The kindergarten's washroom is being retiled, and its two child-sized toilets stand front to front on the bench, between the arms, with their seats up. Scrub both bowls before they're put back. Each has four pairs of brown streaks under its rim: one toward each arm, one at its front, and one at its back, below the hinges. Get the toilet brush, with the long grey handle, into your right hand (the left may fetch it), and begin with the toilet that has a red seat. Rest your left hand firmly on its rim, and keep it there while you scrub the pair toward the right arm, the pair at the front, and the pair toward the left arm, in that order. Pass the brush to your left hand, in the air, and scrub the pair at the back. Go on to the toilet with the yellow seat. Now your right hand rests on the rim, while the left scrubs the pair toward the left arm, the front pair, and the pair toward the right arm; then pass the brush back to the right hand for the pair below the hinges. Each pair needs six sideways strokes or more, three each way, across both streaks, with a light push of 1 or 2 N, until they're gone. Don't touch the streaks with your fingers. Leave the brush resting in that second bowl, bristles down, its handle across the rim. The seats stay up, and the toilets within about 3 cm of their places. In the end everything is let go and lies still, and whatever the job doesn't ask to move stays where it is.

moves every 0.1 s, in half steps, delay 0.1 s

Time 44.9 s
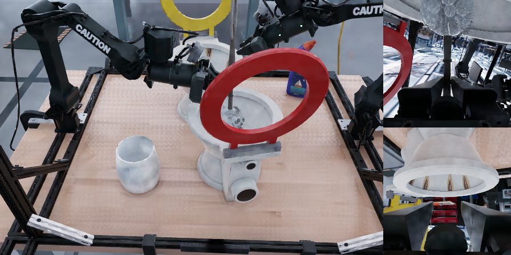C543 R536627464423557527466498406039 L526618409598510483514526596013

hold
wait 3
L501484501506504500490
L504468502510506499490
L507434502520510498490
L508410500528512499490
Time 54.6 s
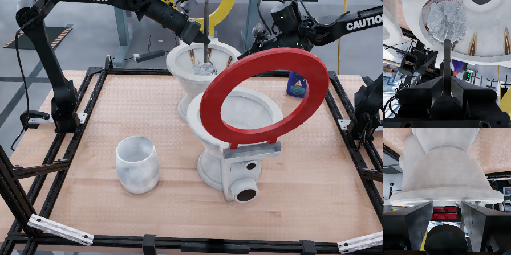C543 R536638465420554528466498406039 L515621466583556504479524595012

R504516499 L504498496
R503516497
R503514497
R503516497
R504516499
R503516500
R503516497
R503516497
R503516497 L518500500
R503516500 L538500504
R503516500 L547500514500502500490
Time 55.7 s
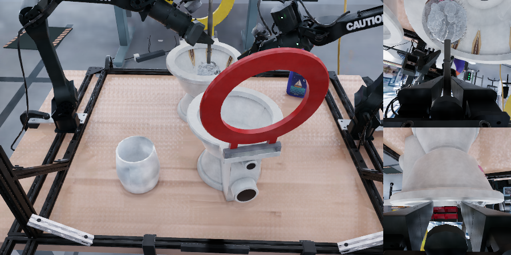C543 R536638465420554528466499406039 L519620466583556504480523595012

R503514497 L547498525
R503514497 L505498503501504499490
R503514497 L463502479
R503516497 L436502477
R503516497 L431502486
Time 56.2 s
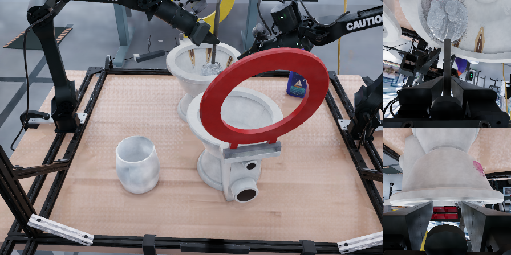C543 R536638465420554528466498406039 L517620465583556503482523596012

R503516500 L432502502500502500490
R503516500 L435504515
R503514497 L487504501500504500490
R503514497 L538502485
R503516497 L566498490500504500490
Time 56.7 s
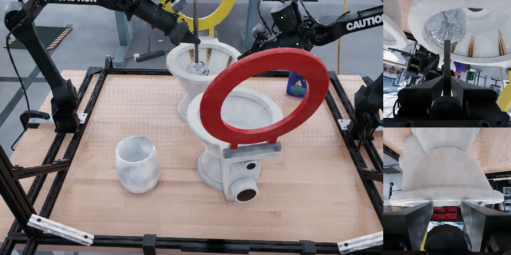C543 R535638465420554528466498406039 L510620465583555501484522596012

R503516497 L569498503
R503516497 L564498518
R504516499 L559498527499502499490
R504516499 L511500506
R503516497 L467502478501504499490
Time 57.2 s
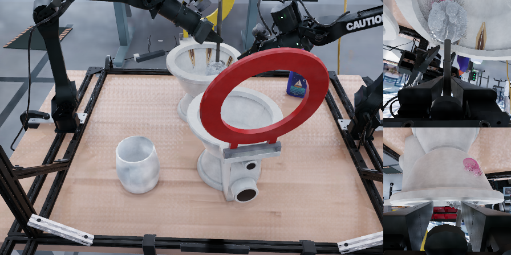C543 R535638465420554528466499406039 L523621468583555499485524596012

R503516497 L439502477
R503516497 L430502487
R504516499 L432502502500502500490
R504516499 L435502515
R503518497 L487502504500504500490
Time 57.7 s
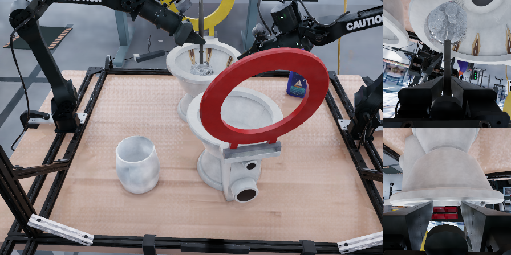C543 R535638465420554528466499406039 L507620466584554498487523596012

R503516497 L536500486
R503516497 L566498490
R503516500 L571498501499502499490
R504516499 L566498517
R503516497 L561498529
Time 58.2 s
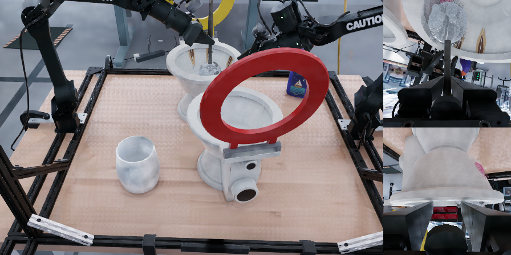C543 R535638465420554528466498406039 L520621466584554496489523597012

R503516497 L511498506500502500490
R503516497 L466500480501504499490
R503516500 L438504475
R504516499 L431502486
R503516497 L432502502
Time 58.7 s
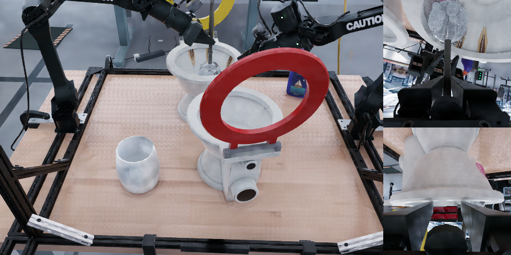C543 R535638465420554528466498406039 L514620465584554495491523597012

R503516497 L434502513500504500490
R503516497 L486502502
R504516499 L538500488
R504516499 L567500488500502500490
R503516497 L571500501499502499490
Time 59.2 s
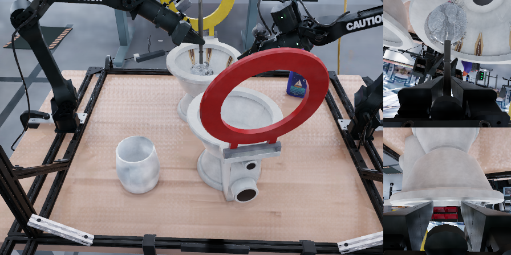C543 R535638465420554528466499406039 L514620465584554493493523597012

R503516497 L566500517
R503516497 L561498529501502499490
R503516497 L511498506
R503516497 L464502478500504500490
R503516497 L436504477
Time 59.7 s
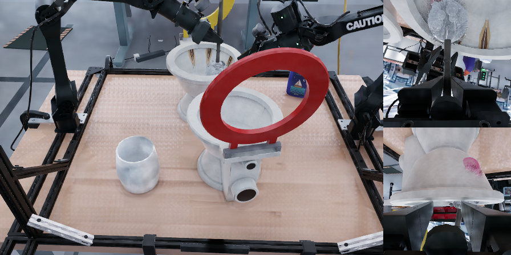C543 R535638465420554528466499406039 L521621466584553491495524597012

R503516497 L431502486
R503516497 L432502502
R503516497 L437504513500504500490
R503516497 L487502501
R503516500 L538500485
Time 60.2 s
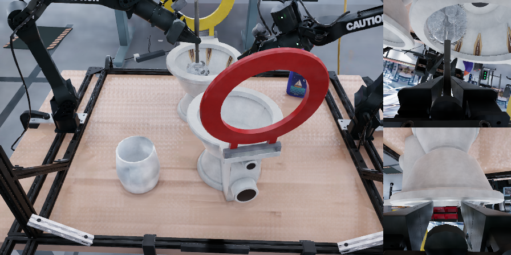C543 R535638465420554528466499406039 L507620466585552490498523597012

R503516497 L566498490499502499490
R503516497 L571498504
R503516497 L564498518500504500490
R504516499 L559498527
R504516499 L534496520518496502490
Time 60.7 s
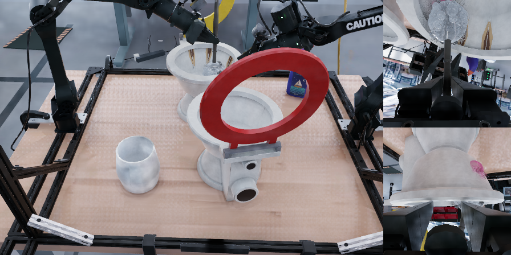C543 R535638465420554528466499406039 L523620467584552488499524597012

R503516497 L514494506537488505490
R503516497 L508496491542484505490
R503516497 L510496481541484504490
R503516497 L506498486524490503490
R503516497 L501498499508496500490
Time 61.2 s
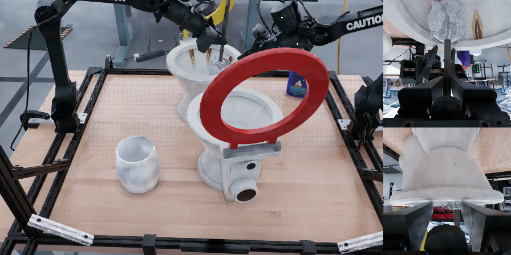C543 R535638465420554528466499406039 L527620464582556512490494599012

R503516497 L498498504
R503516497
R503516497
R503516497
R503516497
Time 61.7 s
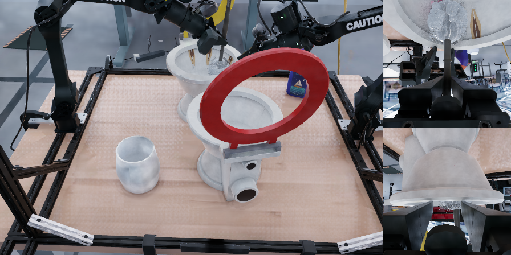C543 R535638465420554528466499406039 L526620465582556512490494599012

R503516497
R504516499
R503516497 L511496503500500492490
R503516497 L520494504502500482490
R503516497 L521496527501500483490
R503516497 L520500546502500490490
R503516497 L508498563
R503516497 L498498566502502496490
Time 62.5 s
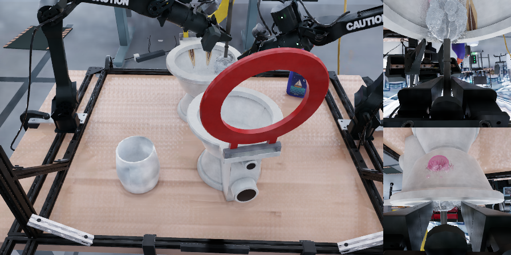C543 R535638465420554528466499406039 L530619473587547513488494599012

R503516497 L485498561500502494490
R503516497 L474500552
R503516497 L494502511502500496490
R503516497 L519498467502500493490
R503516497 L523500439
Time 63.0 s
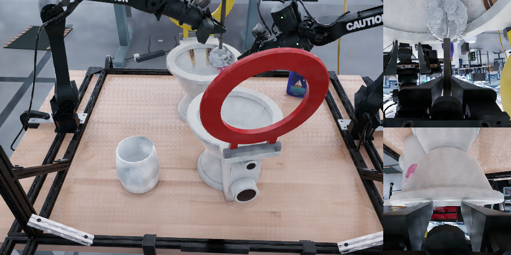C543 R535638465420554528466499406039 L529619480589543512489494599012

R503516497 L514500437499500496490
R503516497 L496504439499500496490
R503516497 L486500440500500494490
R503516497 L498500486
R503516497 L512500535502500496490
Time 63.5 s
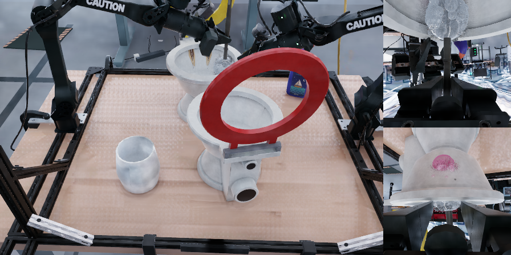C543 R535638465420554528466499406039 L529619466591540512490494599012

R503516497 L508498563500500494490
R503516497 L498498566502500493490
R503516497 L484500560
R503516497 L474500555502500496490
R503516497 L495502512
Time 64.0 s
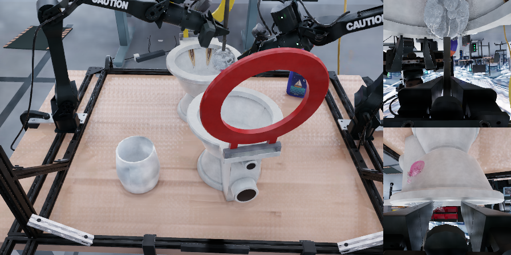C543 R535638465420554528466499406039 L528619482593536512489495599012

R503516497 L519500467500500494490
R503516497 L523498439
R503516497 L512500436500500494490
R503516497 L498502438
R503516497 L488502441500500494490
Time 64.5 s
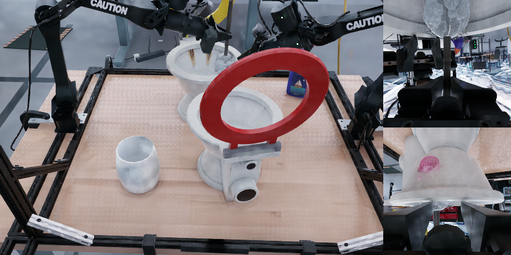C543 R535638465420554528466499406039 L530619470594532513489493599012

R504516499 L498500489
R503516497 L511500536500502494490
R503516497 L508498563
R503516497 L498500566502500496490
R503516497 L484498560502500496490
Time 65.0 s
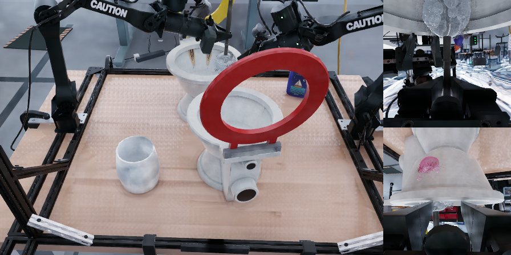C543 R535638465420554528466499406039 L530619477595528512489494599012

R503516497 L474500555500500494490
R503516497 L495502510
R503516497 L519498467500500494490
R504516499 L522498440
R503516497 L512500436500502494490
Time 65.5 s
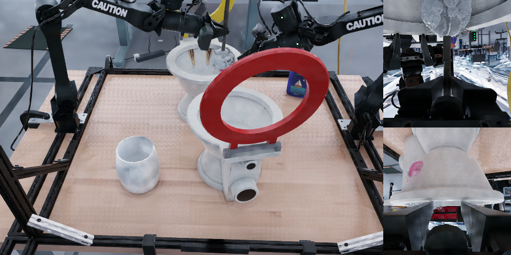C543 R535638465420554528466499406039 L530618476597523512490494599012

R503516497 L498502438
R503516497 L488500438500500494490
R503516497 L496500487
R503516497 L511500539500500494490
R503516497 L508498563500500494490
